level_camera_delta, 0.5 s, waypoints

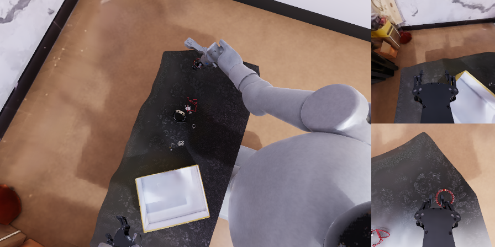R 63 1003 539, -33 91 26, 63 0 78, 26. L -285 793 -280, -71 59 38, 48 2 87, 69. Camera 1021, 0 98 18, 100 0 0

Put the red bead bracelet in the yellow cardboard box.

R501505501500500500499 L500500500
